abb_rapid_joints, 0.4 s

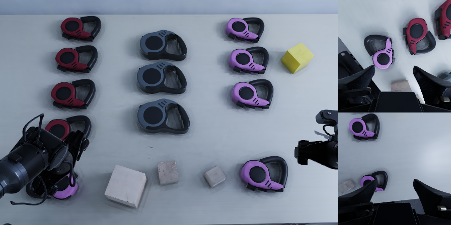R joints -22 69 -36 7 49 -23, 206 -373 130, 25 -1 -97, -9 -100 -1, 98. L joints -26 78 -33 8 50 -91, 185 245 97, 9 12 -99, 87 -49 2, 99. Camera 1 5 851, 40 -2 -92, 0 -100 2
T_ROB_R: MoveAbsJ [-22.1,69.0,-35.8,6.9,48.5,-23.5], vmax, fine, tool0;
T_ROB_R: g_MoveTo 98.5;
T_ROB_L: MoveAbsJ [-26.1,77.7,-33.4,8.4,50.1,-90.6], vmax, fine, tool0;
T_ROB_L: g_MoveTo 98.7;

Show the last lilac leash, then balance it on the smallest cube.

T_ROB_R: g_MoveTo 99.8;
T_ROB_L: MoveAbsJ [-29.9,73.0,-28.2,10.2,52.9,-103.8], vmax, fine, tool0;
T_ROB_L: g_MoveTo 99.7;
